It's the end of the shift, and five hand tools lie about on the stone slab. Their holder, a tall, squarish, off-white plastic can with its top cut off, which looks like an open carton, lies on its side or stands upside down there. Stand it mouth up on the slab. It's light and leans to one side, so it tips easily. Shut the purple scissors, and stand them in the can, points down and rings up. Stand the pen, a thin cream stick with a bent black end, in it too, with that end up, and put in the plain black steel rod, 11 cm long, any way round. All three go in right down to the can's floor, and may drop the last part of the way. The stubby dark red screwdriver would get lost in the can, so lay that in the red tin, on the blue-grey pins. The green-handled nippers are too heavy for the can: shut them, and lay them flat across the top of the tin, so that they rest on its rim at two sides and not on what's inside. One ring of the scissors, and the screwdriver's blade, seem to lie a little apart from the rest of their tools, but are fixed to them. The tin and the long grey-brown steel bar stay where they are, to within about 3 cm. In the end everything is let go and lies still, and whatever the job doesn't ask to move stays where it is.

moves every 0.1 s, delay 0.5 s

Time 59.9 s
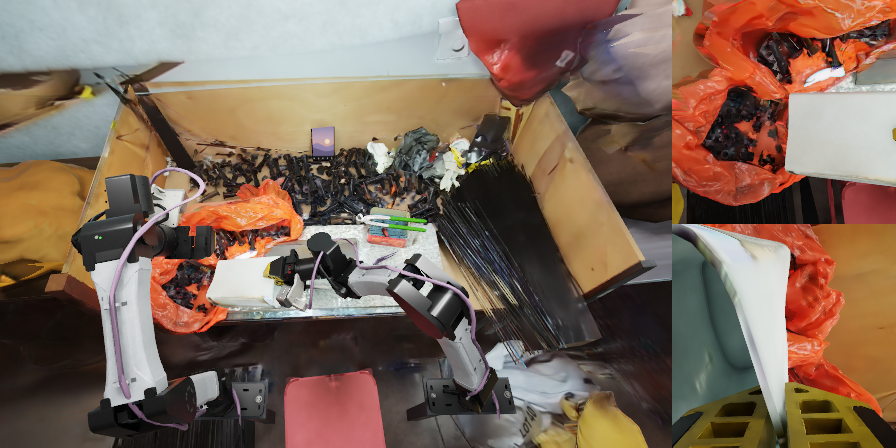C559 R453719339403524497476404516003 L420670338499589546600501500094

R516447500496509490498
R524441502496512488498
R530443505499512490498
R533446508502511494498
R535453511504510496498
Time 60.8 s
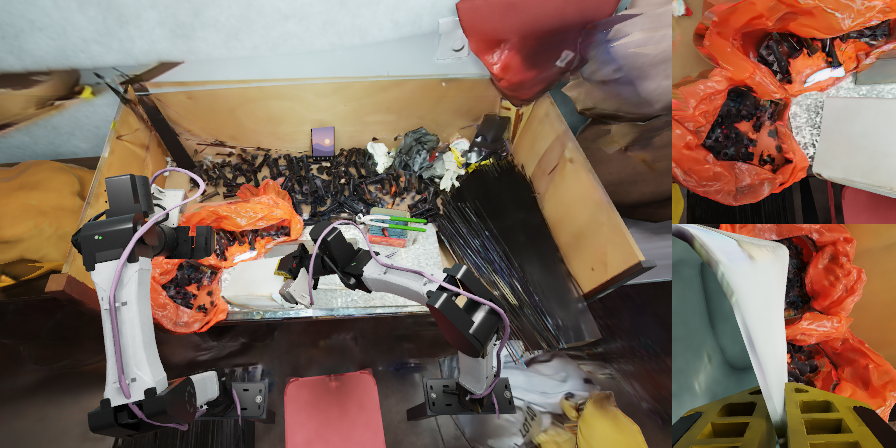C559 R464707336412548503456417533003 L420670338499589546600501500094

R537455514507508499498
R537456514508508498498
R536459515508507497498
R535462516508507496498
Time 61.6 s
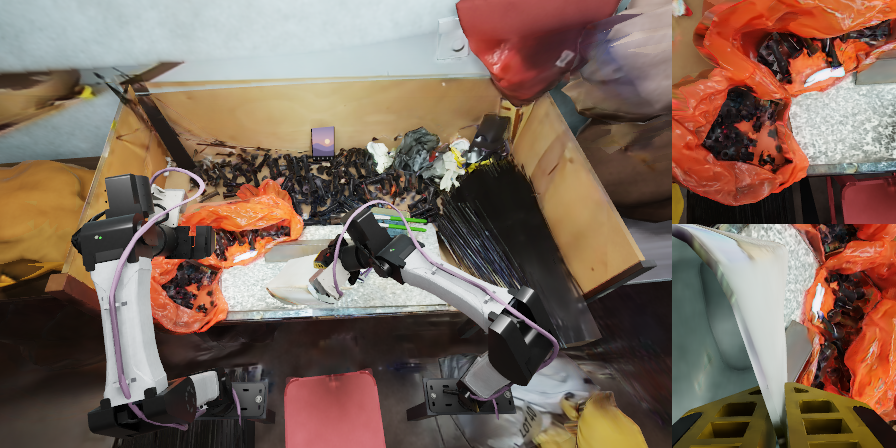C559 R491701337428569512446434552003 L420670338499589546600501500094

R537471517507506494498
R537474518507506494498
R538477518507506493498
R538480518507506493498
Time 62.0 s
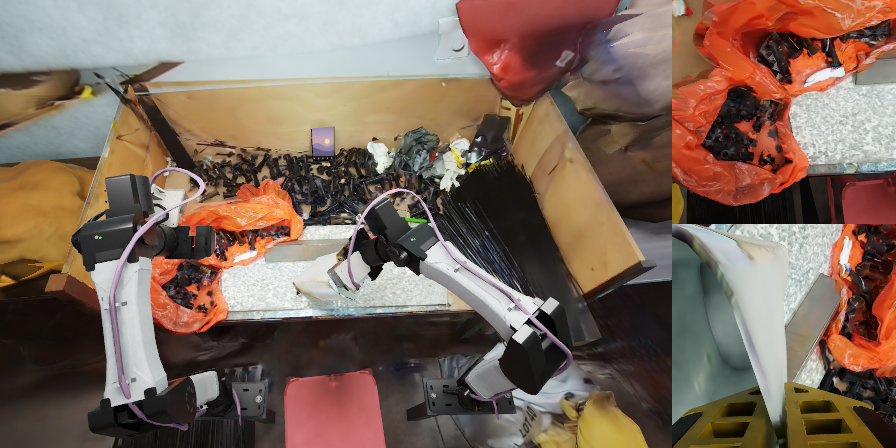C559 R505698339440578516443444561003 L420670338499589546600501500094

R539482518507506493498
R538484519508505493498
R539486520508505493498
R539490521508505492498
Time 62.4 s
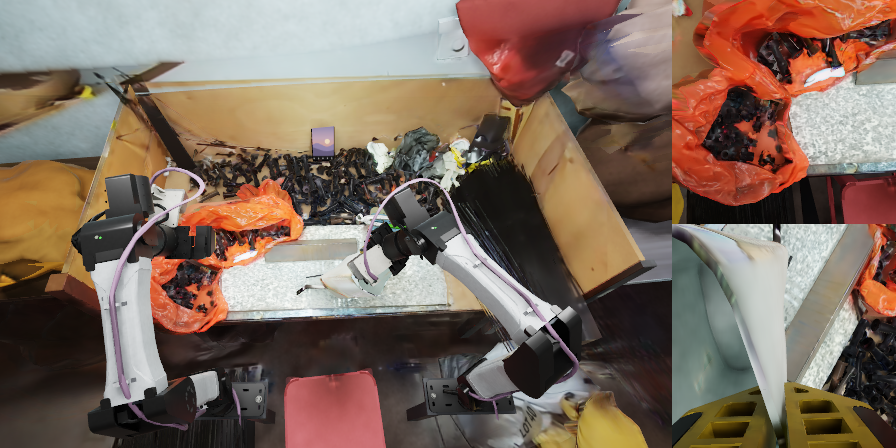C559 R520696341452586517444455569003 L420670338499589546600501500094

R539493523508505491498
R536495523508505491498
R525503523507504491498
R515508523507504491498
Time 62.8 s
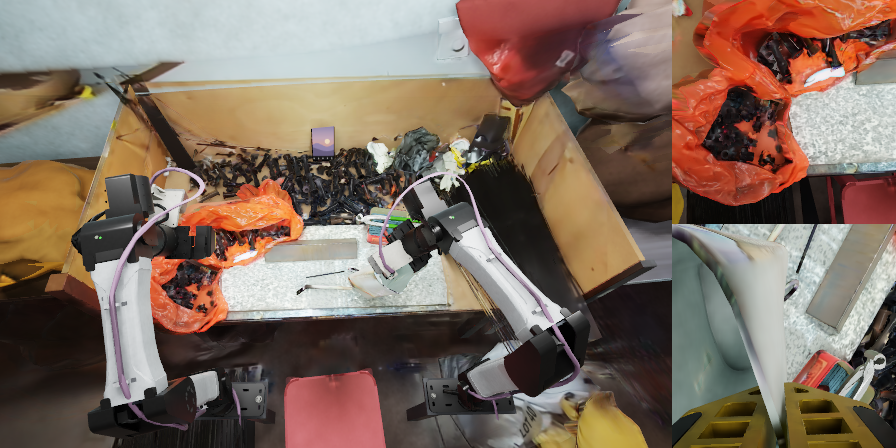C559 R534697342465592516446466577003 L420670338499589546600501500094

R507513524506503492498
R504516523505504494498
R501513522506503496498
R497509522508501499498
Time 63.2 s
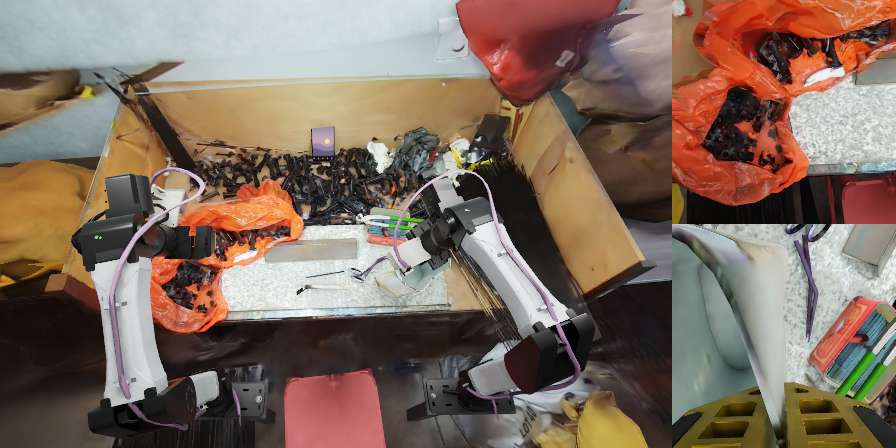C559 R548699344478596516450475583003 L420670338499589546600501500094

R494506523510499501498
R492506523510498502498
R491505522510498502498
R491504522510497503498
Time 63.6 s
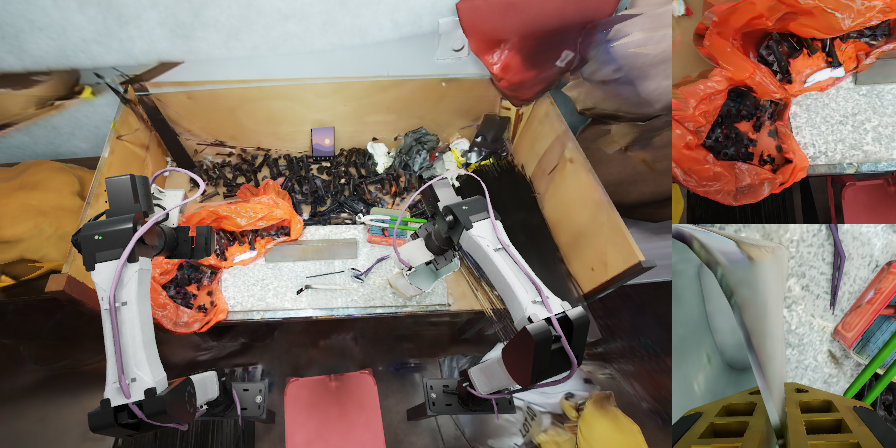C559 R552704345489598513453483586003 L420670338499589546600501500094

R491505522510497503498
R491503522510497503498
R491499523510497503498
R491497523510497503498
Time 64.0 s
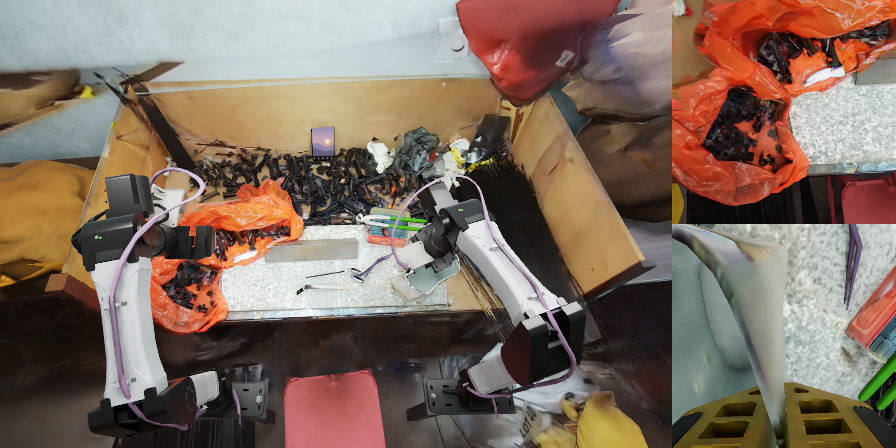C559 R553708345491599513454484587003 L420670338499589546600501500094

R491498523510497503498
R491497523510497503498
R491498523510497503498
R492498521510498503498
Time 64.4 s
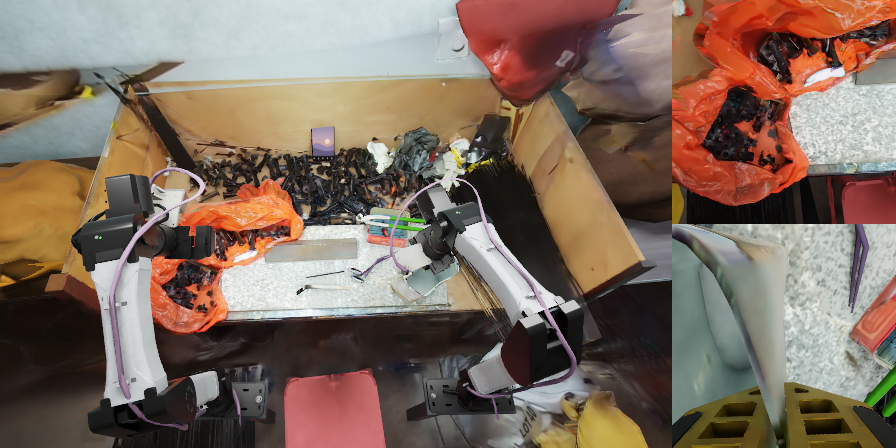C559 R553710344491599513453484587003 L420670338499589546600501500094

R492498521509498503498
R492498520509498503498
R492498520509499503498
R495498513506500502498
R499497503
R501498497
R502498495
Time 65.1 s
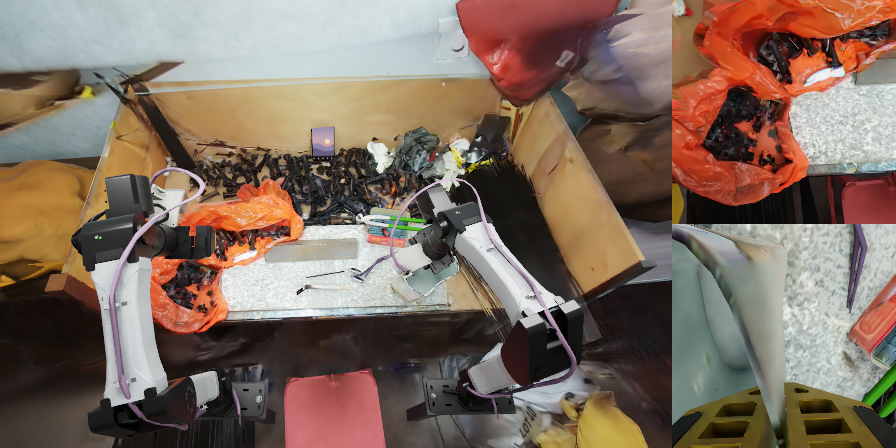C559 R552710347490598516452481586003 L420670338499589546600501500094

R502498495
R502498495
R502498496
R502498497
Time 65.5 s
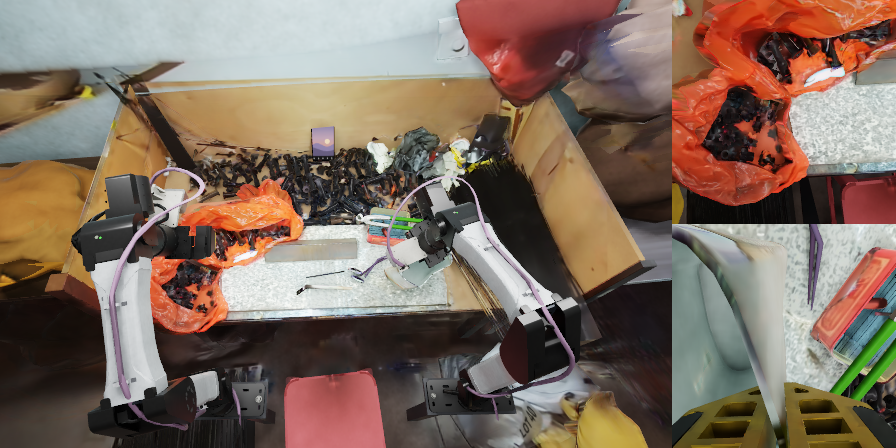C559 R550709351488597523453474584003 L420670338499589546600501500094

R501498498
R501497500
R500497500
R500497501
R500497501
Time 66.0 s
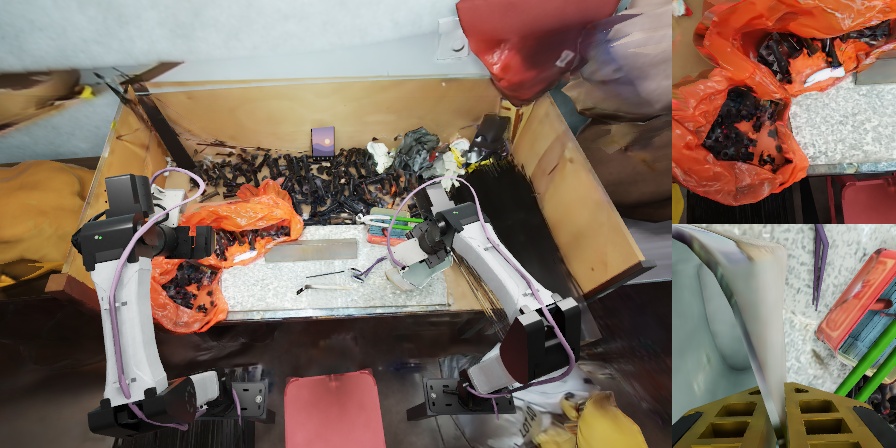C559 R550710350488597521452476585003 L420670338499589546600501500094

R500498501
R500498501
hold
hold
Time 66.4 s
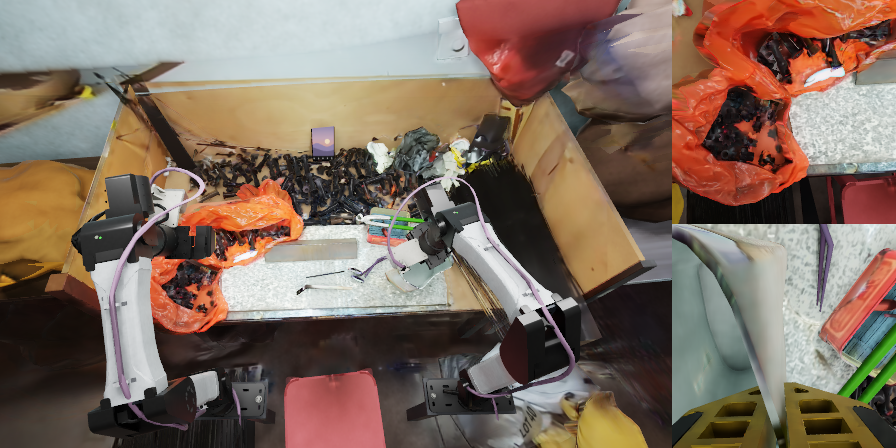C559 R550710350488597521452476585003 L420670338499589546600501500094

hold
R500499501500500500524
R500500501500500500524
R500500501500500500517
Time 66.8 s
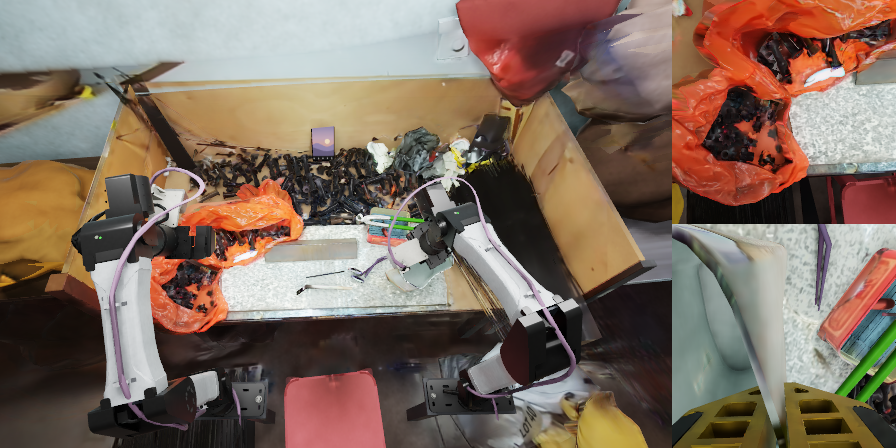C559 R550709350488597521452476585003 L420670338499589546600501500094

hold
hold
hold
hold
hold
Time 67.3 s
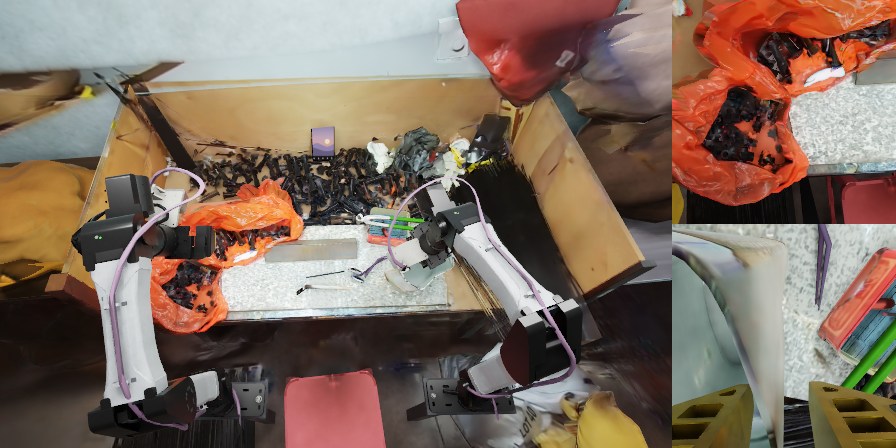C559 R550709350488597521452476585025 L420670338499589546600501500094

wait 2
R502484496
R504467492
R502457489
R500458485497501500500
R486478486492504501500
R472498489488506502500
R462515493485508502500
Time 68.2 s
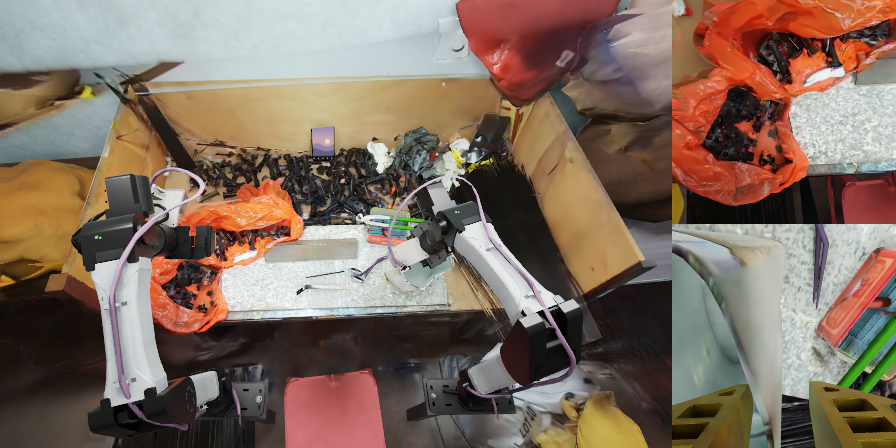C559 R550705350488597522452475584025 L420670338499589546600501500094

R459526497484510503500
R459526500485512504500
R458523501487512505500
R458525502488512505500
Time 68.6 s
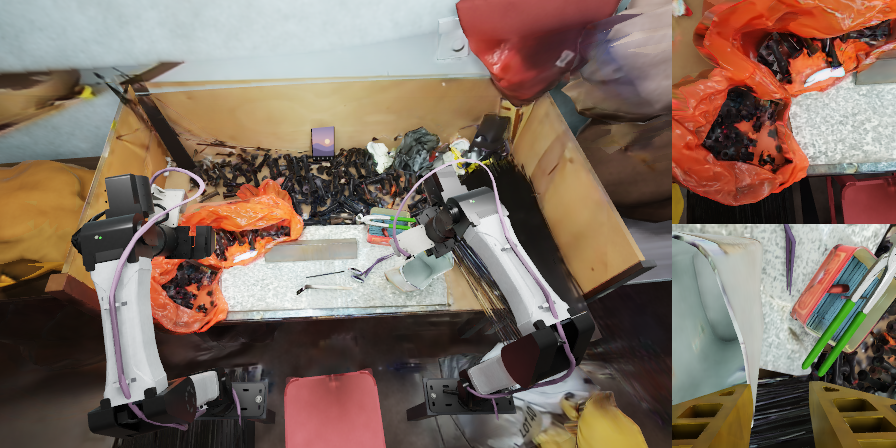C559 R547691350486596525454471584025 L420670338499589546600501500094

R459530502488511504500
R460534503488511504500
R461537504490510505500
R461538505491510505500
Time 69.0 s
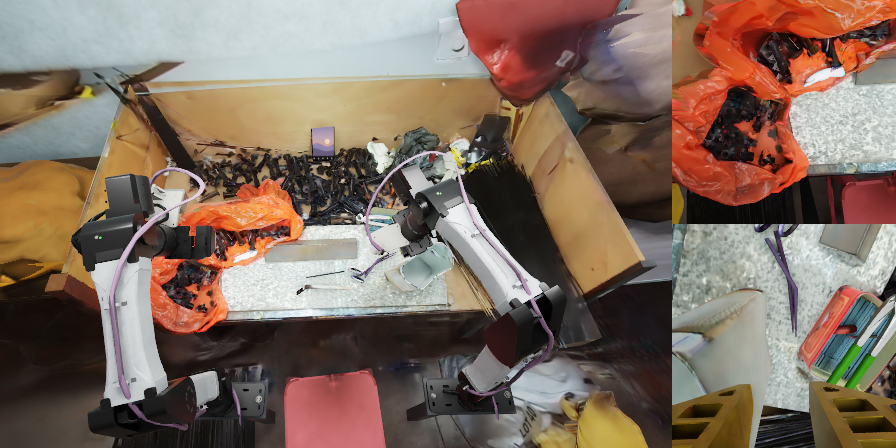C559 R534698350485598514461481590025 L420670338499589546600501500094

R463537504492509505500
R471531503493507504500
R474527503494506504500
R477523502494505504500
